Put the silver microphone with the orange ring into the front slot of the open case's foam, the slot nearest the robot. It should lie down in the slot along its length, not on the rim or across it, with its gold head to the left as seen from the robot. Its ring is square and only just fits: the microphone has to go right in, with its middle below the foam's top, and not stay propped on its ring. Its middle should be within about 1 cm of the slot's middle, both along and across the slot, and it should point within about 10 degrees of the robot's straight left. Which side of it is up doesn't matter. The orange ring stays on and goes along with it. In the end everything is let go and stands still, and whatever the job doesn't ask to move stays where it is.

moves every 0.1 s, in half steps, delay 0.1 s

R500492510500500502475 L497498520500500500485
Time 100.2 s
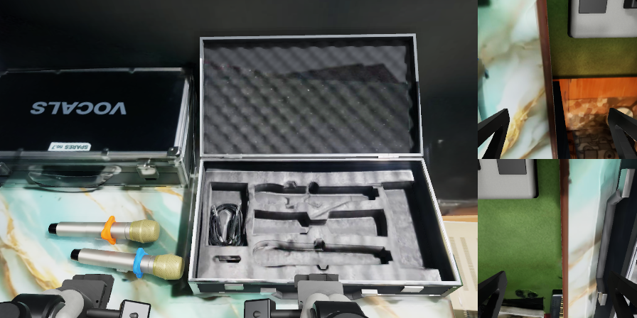C555 R523666283500600502505498600089e576580227 L433668284500600497495497400089e376580235

R499486518498500504475 L496498538500500500485
R498474534498500506486 L497494570502500500492
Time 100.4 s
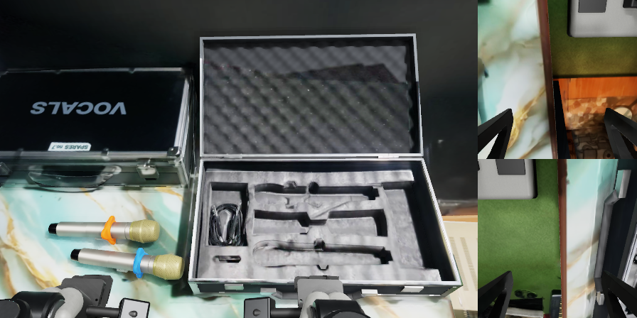C555 R522665284499600503505498600070e576580227 L432669286499600497495497400078e376581236

R502470542496500506500 L500492584
R497462556498498510500e489478517 L499488602e524508543
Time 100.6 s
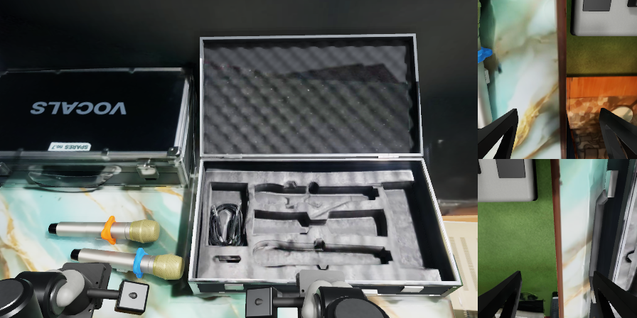C555 R523663289497600501506499600063e575579228 L431668295499600496496496400074e378582240

R495462560501498512500e487478519 L497488610504502498500e528510547
R497462566502498510500 L497492614
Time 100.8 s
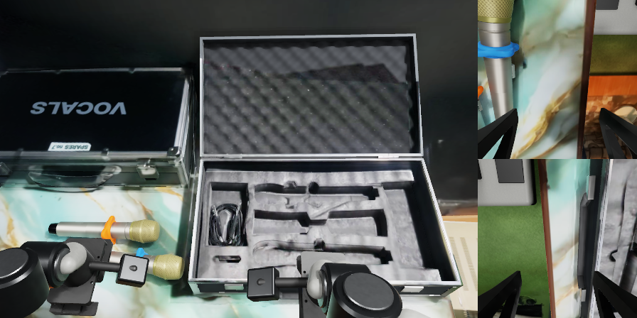C555 R523660293493600501505499600063e575578229 L430668304499600497496497400074e380583243

R493466564500498510500 L501498610
R493476556498498510500 L500512592
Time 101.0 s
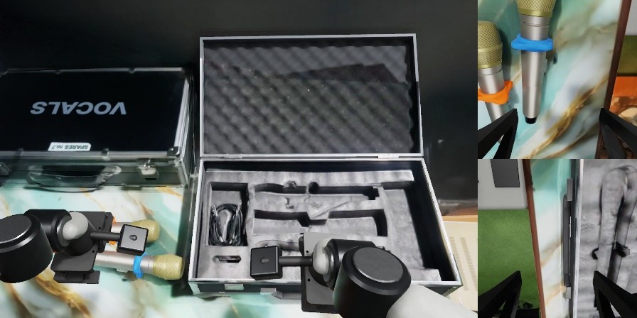C555 R523657300490600502505499600063e574577231 L428667315500600498497498400074e383585248

R494484546498498510500 L504518578
R494490534498498508500 L506526554
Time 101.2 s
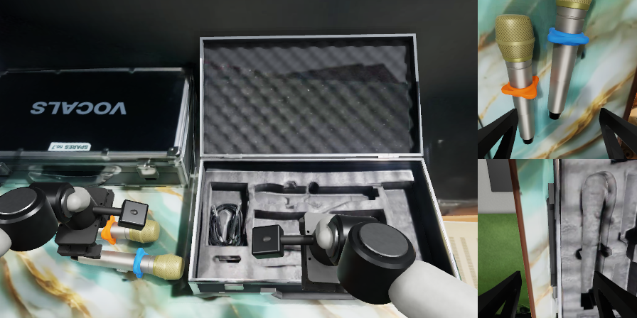C555 R523654306487599502505498600063e573578233 L428667326500600500497500400074e386587252

R493494528498500506500 L506528540
R493500514496498506500 L507520526
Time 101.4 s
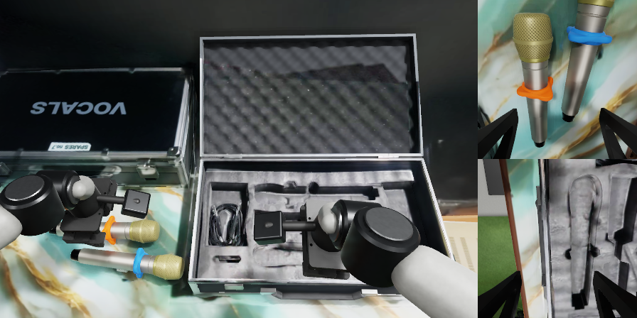C555 R523653310485599503506498600063e572578235 L427669331500600499496499400074e389590255

R494500508 L507512518
R496500502 L504506506
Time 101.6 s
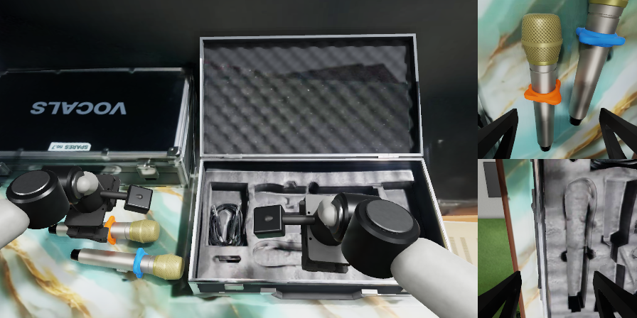C555 R523653312484599502505499600063e572579236 L428671334500600499496499400074e391592257

R496500500 L504504502
R494500498 L504504498
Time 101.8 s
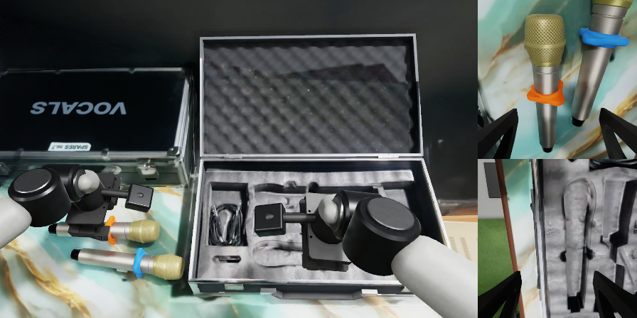C555 R523653312483599502505499600063e572579236 L428671334500600499496499400074e391592257

R496500498 L504504498
L504502498
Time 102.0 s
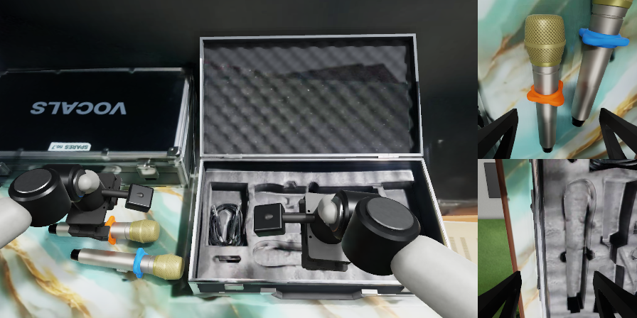C555 R523653312483599502505499600063e572579236 L428671334500600499496499400074e391592257

L504502498
hold
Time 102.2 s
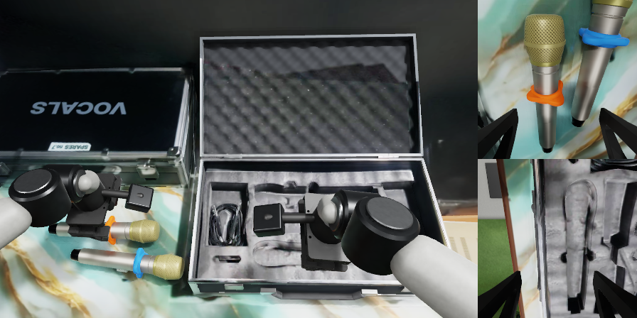C555 R523653312483599502505499600063e572579236 L428671334500600499496499400074e391592257

hold
hold
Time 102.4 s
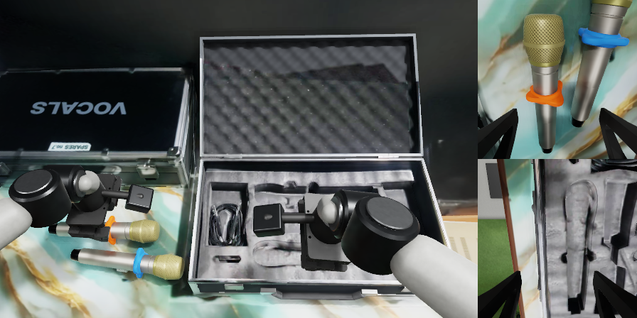C555 R522653312483599501505499600063e572579236 L428672334500600499496499400074e391593257

hold
L502516508502500500490
L503534514502502500490
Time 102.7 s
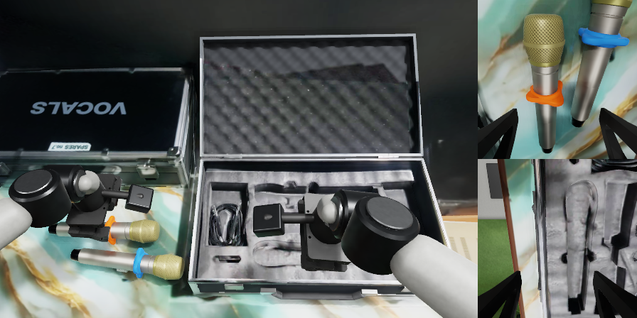C555 R522653312483599501505500600063e572579236 L428672334500600499495499400070e392593258

L507558516500502500494
L505570518500502500500
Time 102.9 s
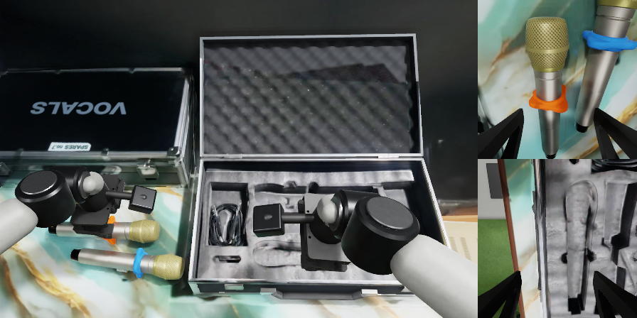C555 R522653312483599501505500600063e572579236 L428676336500600499495499400063e393595259

L507568514
L508562510
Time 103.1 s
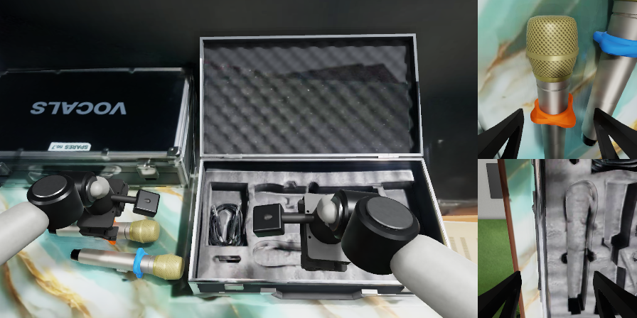C555 R522653312483599501505500600063e572579236 L428684337500600499494499400063e396600260

L504548508
L504538506
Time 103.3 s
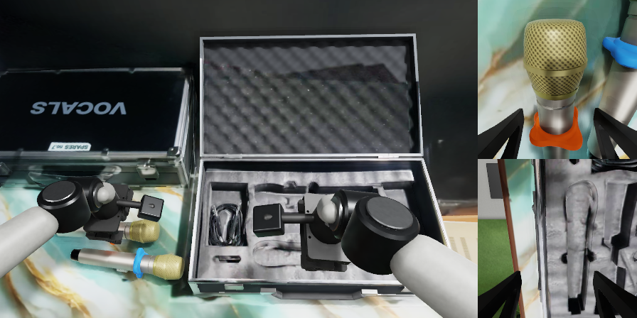C555 R522653312483599501505500600063e572579236 L429688338500600498494498400063e397603261

L502524504
L502516504
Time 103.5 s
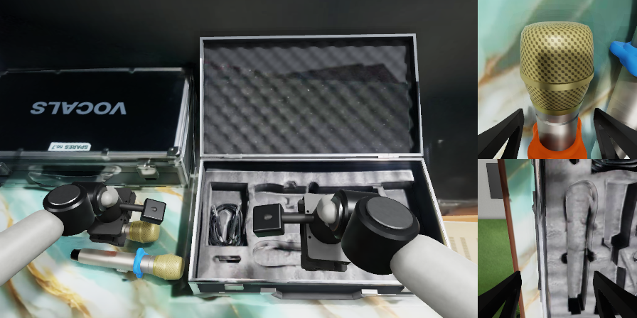C555 R522653312483599501505500600063e572579236 L429692338500600498494498400063e398605261

L500506504
L500502504
